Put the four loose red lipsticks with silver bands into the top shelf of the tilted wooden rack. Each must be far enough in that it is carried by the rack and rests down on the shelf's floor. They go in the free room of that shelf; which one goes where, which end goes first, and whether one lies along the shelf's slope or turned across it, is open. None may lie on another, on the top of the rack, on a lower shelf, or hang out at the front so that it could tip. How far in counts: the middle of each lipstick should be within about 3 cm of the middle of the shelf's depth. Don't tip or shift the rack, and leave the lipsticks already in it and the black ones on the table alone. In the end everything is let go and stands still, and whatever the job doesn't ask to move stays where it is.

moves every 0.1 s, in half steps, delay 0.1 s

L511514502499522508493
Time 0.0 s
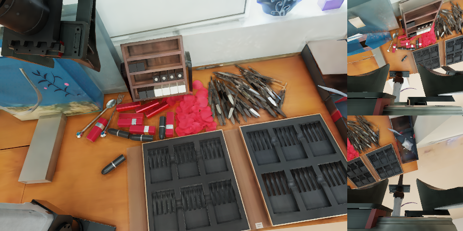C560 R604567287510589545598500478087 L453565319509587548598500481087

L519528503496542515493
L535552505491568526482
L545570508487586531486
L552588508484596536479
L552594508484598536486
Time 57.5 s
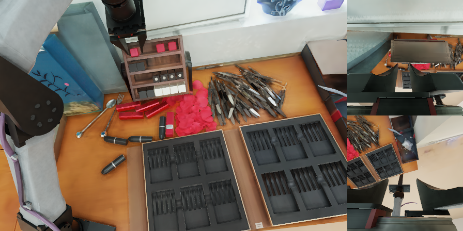C560 R604567287510589544598500478087 L468594357493593535599503512033

hold
L503496490
L506490481
L514478468503498498500
L519464457508496497500
L537474420524498496510
L549482395540500494510
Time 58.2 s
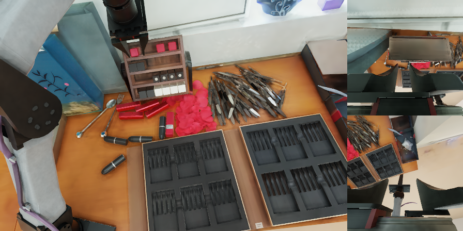C560 R604567287510589544598500478087 L472594353495592538599501512037

L545508369545500498512
L534534371546498499507
L519570384554496501500
L508592397564496504500
L501600404568498503500
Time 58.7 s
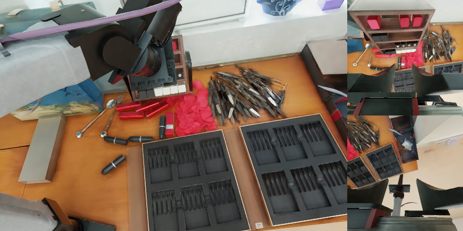C560 R604567287510589544598500478087 L486604328508572569599490500049

L495598413570498502500
L477594436544496511500
L462590453521494519500
L466566482510492518500
L473560492503492515500
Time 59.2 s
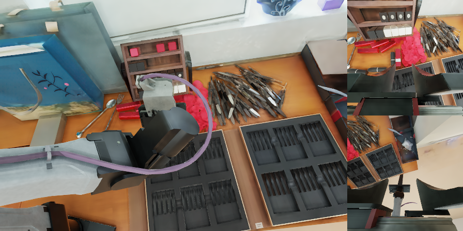C560 R604567287510589544598500478087 L489623316511551585599492491049

L473544497501492512500
L473532500500492510500
L474518498502494506500
L479512498503494505500
L478510496503494505500
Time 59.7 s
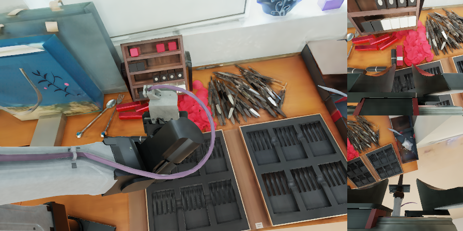C560 R604567287510589544598500478087 L489627316509552585600496492049

L478510496503494505500
L478508496502496503500
L479510495502496503500
L485504496
L493498500
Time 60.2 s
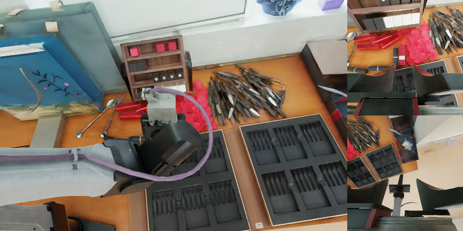C560 R604567287510589544598500478087 L486629315506552585600499494049

L497496502
L498496501
hold
L502496499
L502496499
L502496499
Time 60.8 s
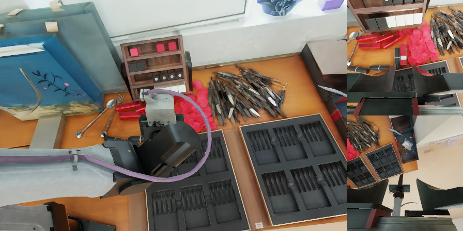C560 R604567287510589544598500478087 L485629315505551586600498495049

hold
hold
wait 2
L503494515500488500500
L505490531500478497500
L513492530502482496500
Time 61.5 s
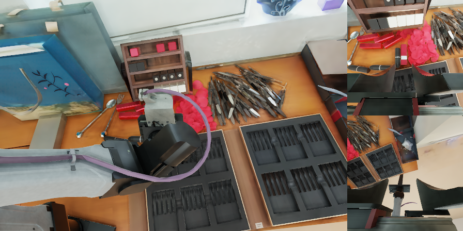C560 R604567287510589544598500478087 L485628317502552586600498499049

L517498525502488496500
L509508513
L508510511500496503500
L507506510
L510504510
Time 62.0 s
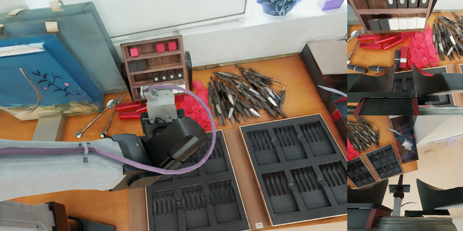C560 R604567287510589544598500478087 L486630317499552586600498502049

L510500510
L510500510
L510498510
L510498510
L509498509
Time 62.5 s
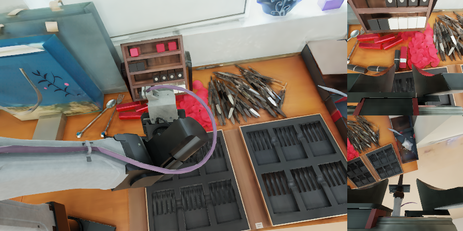C560 R604567287510589544598500478087 L487630318498551586600498503049

L505498507
hold
hold
hold
hold
L500504500498502501489
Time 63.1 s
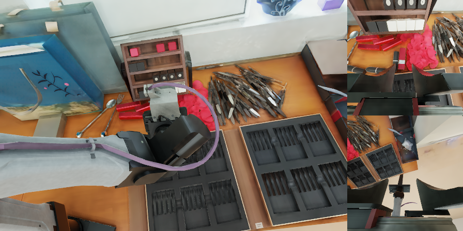C560 R604567287510589544598500478087 L487629319498551586600498503049

L500508500498500501489
L500512500498500504493
L502514499
L502510499
L502508499
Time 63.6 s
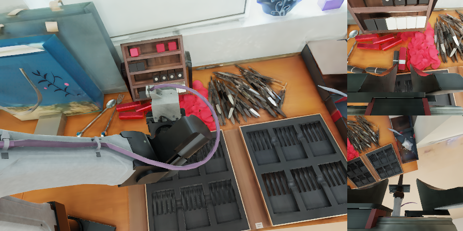C560 R604567287510589544598500478087 L487632319497552585600500504039

L502504499
L500504497
L500504497500502500485
L500504497500502500485
L499504498498502501492
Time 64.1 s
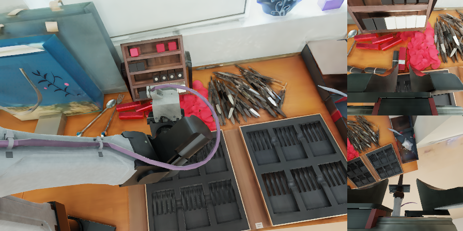C560 R604567287510589544598500478087 L487632319497552586600499504024

L498506497
L498504497
L498504497
L498510497
L498514497
L498516497498500504500
